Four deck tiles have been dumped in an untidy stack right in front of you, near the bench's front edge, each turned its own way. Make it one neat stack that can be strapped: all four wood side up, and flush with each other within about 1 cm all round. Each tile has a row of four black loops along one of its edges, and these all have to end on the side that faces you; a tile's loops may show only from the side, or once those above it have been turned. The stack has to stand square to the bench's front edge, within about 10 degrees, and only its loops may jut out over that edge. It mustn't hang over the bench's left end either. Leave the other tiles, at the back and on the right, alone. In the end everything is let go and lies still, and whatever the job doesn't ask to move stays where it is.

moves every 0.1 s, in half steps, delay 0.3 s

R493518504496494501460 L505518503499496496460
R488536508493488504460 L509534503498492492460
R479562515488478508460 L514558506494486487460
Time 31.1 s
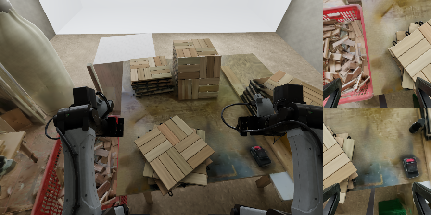C548 R580630335499588548600500502098 L444632336502589546600498501098

R472574523486470510460 L519566507495480485460
R472558523490472509460 L517548507500482487460
R470558526493470511469 L517548509502480485470
R466560527493466512484 L517550514504478484485
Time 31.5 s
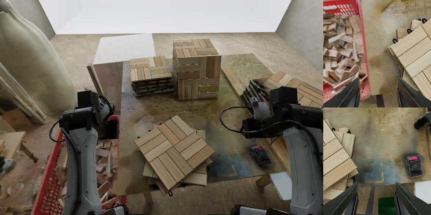C548 R579636335496591542600502506040 L445640336503591542600494505040

R463562524493466512500 L520552511502478485500
R459570525490464514500 L522558512501478483500
R458572525490464514500 L524558516500476481500
R459566523491466513500 L521554514500478481500
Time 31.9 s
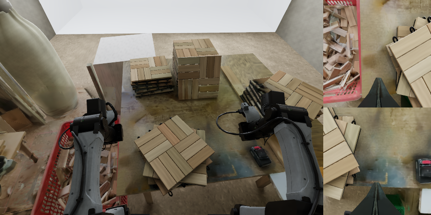C548 R576647338487593534598507518000 L447650337505592539598489514000

R458570521490464516500 L524556516500478481500
R458566519490464516500 L524556516500478481500
R457562517492466515500 L525558513500480481500
R466544510493474512500 L519538513501484483500
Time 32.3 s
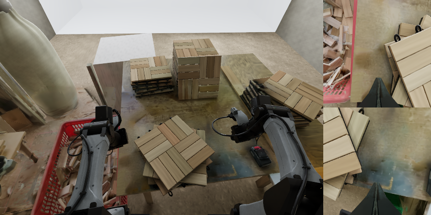C548 R573659341479595524594514531000 L450661338507593537595483524000

R468534505495478512500 L517532514502486485500
R470528505495480512500 L516528512500488487500
R470532503493480512500 L517534507498490488500
R468532499493482511500 L516534504497492489500
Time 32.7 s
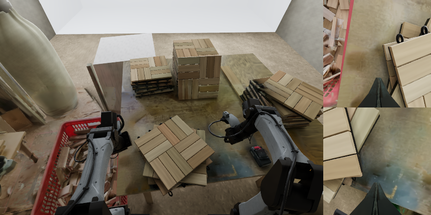C548 R569669343472595516589519541000 L452669338510592537592477532000

R472528496493484511500 L514528504497494489500
R474522496493486511500 L513524502497494490500
R476520497493488511500 L513522502497494490500
R475520495493488511500 L514522498495494491500
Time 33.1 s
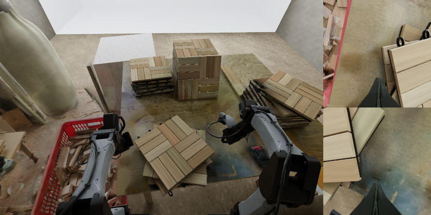C548 R567673345469594512585522547000 L453673340511592538589473537000

R474518496493488511500 L514524498495496491500
R475514493495490510500 L512520498496496493500
R477510492494492508500 L511516497496498493500
R481506491496494507500 L509510495496500495500
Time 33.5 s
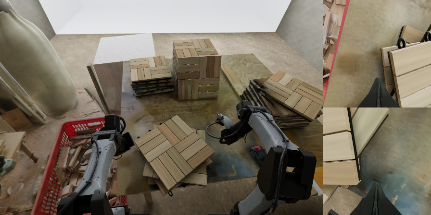C548 R566676346467594509583524550000 L454676341512592538587471540000

R482504489496494507500 L509510495496500495500
R482504489494494508500 L508510493496500495500
R482504489494494508500 L508510493496500495500
R484504490494496506500 L506508494496500495500
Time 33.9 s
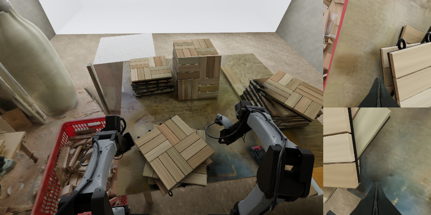C548 R566677347467594509582524551000 L454677341513591538586471541000

R488502489495498506500 L505506496
R495500489 L503502497
R498500492
R501498496
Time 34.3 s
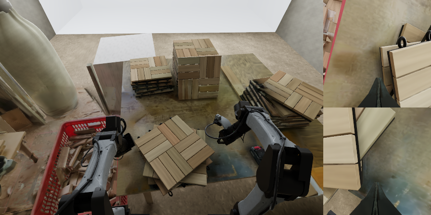C548 R564678347465593508581526553000 L455678341514592538586470541000

hold
hold
hold
hold
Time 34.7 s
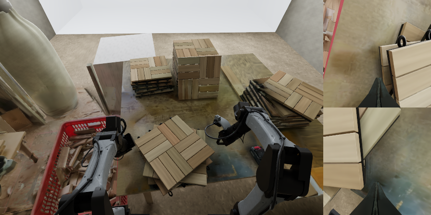C548 R563678346463593506580529553000 L456678341515591537586469541000

R497512503498494501500 L504514499498496499500
R489528505494490502500 L507530502496494495500
R481546508491484505500 L512546505496490493500
R476560509489480505500 L514552512497488490500
R474552512492480507500 L515542516501488489500
R477542513495482506500 L513530521503488491500
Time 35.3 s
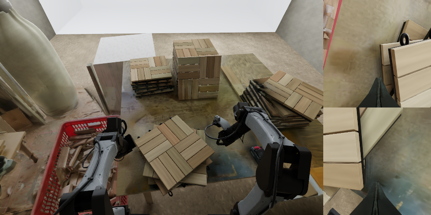C548 R563680345462593503579530554000 L456681340516592535584469543000

R473522506501488504500 L519510528506492494500
R469506501505492503500 L525498534505496496500
R468498505507504502500 L530492529506506498500
R472494511509514501500 L526490523506516498500
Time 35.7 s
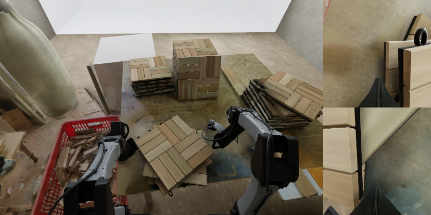C548 R560688345460591493573537558000 L458689339518593533581467549000

R477484494509526501500 L509482535508522500500
R477478473509534501500 L495480545509528501500
R473476452504540501500 L489484553507536502500
R467478441501544502500 L488488556506540500500
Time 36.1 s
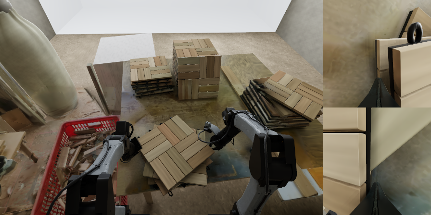C548 R555690343459591492572537558000 L463690341521593532581465547000

R468480443499548502500 L498488561506546498500
R472482442497552503500 L508486562506550498500
R475484445499554502500 L525486568507550496500
R476486449501554502500 L534484569506550494500
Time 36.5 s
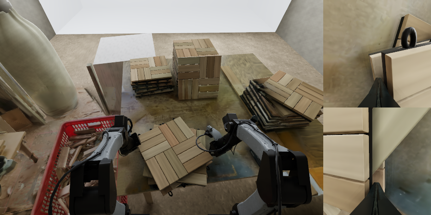C548 R552688334460592502582535545000 L461691348525593528588466535000

R482490453500552500500 L546484568505550494500
R489492457500552500500 L555484565505548494500
R495496464499552498500 L569486554505548494500
R500498466499552498500 L577488546504546493500
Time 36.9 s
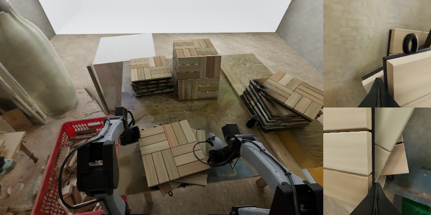C548 R549686324460591508589536528000 L462691357529593523592467519000

R499500475502554499500 L578488537501546491500
R499504482504558499500 L581490532500546492500
R495504491504560501500 L574490523497546490500
R491502499506564500500 L570490516497546490500
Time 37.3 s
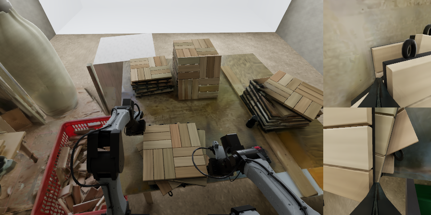C548 R547685313464592516593536505000 L470690369533593517594467496000

R490500507509540501500 L549490510497530490500
R490496514511518501500 L534492508500518492500
R491494517511498503500 L524492509501506491500
R485492513511484503500 L521492514504502493500
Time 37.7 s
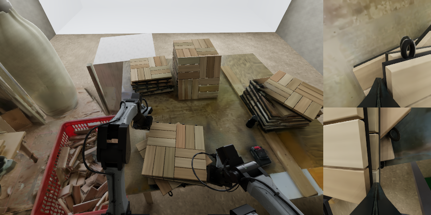C548 R545687306470593522593534484000 L478690375535593511592467478000

R486492515511486503500 L521492514504502493500
R488492514511490503500 L521492513504502493500
R488492514509494503500 L521492513504502493500
R488492514509496503500 L521492513504504493500
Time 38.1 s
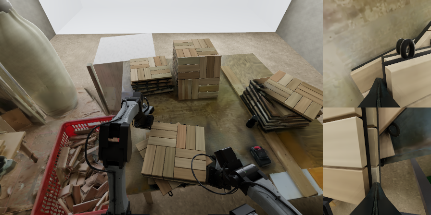C548 R545688305470593523593534483000 L479690376536593510591467476000

R488492514510496505500 L520492511504504493500
R488492516510496505500 L520492511502504493500
R490492516509498503500 L519494509502504493500
R490492516507498504500 L516494505502502493500
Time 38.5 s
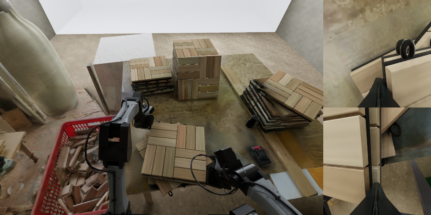C548 R544688305470593522593533486000 L479690376536593510591467476000

R494492514507500504500 L512496498500502494500
R496492514507502502500 L507498496
R497494511 L505500494
R499496509 L502500493
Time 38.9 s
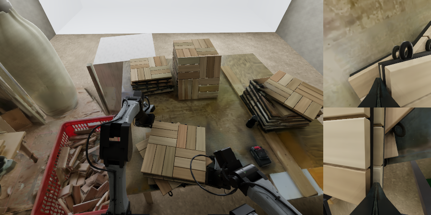C548 R543688305469592523593534488000 L481689378538592512591466475000

R521494506 L480496496
R542492502 L455494497
R541494498 L455494497
R540510486499484496500 L457502488510500499500
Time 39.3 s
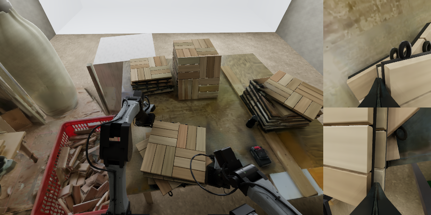C548 R543687306468591525593535489000 L481689379539591512590465474000

R534524475498468494500 L452514481525496499500
R532536474498462494500 L454516472535494498500
R520542471496458495500 L457494490548492498500
R508536472497460497500 L464474519554492498500
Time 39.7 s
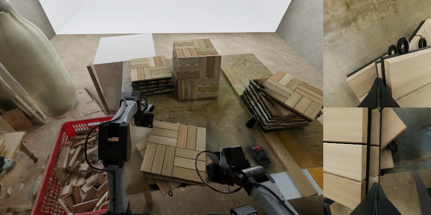C548 R547685310466589532592539490000 L481688378543589511588461473000

R502530479498466499500 L469472530551494501500
R498526480499472498500 L473480527542492502500
R496524480498476499500 L471486521537492503500
R499522482498480499500 L471486515533490505500
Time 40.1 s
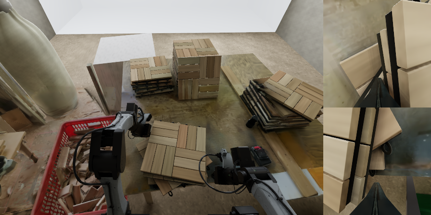C548 R551688310462588530592538505000 L479694368548586518586458471000

R499524482496482499500 L471486513532490503500
R500522481494486500500 L470486511526490504500
R502518479491490499500 L470488511518490505500
R504514478489494499500 L471488513512490507500
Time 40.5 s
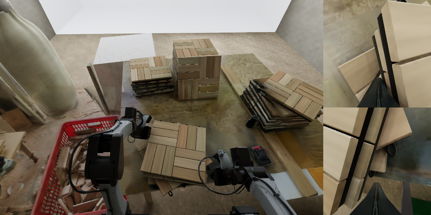C548 R551691310459587528591537520000 L479694368551580531584460464000

R504512478489498499500 L469490514511490507500
R503512476487500500500 L468490512509488508500
R503512476487500500500 L468490512509488508500
R503512476487500500500 L470490511509490508500
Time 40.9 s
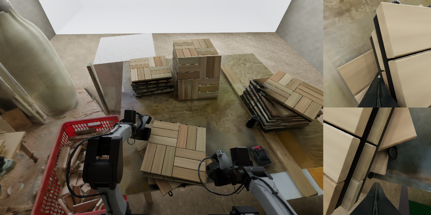C548 R550692311458586528590536525000 L480694367552577536584461462000

R504512478487500500500 L476492511507492508500
R501508483492500500500 L483498507504496507500
R501504489 L492502502
R499500496 L496504499
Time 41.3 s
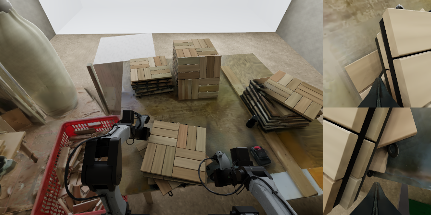C548 R551693309458587525590537525000 L477692368551577540585463463000

R500498500
hold
R499498502
R501498502
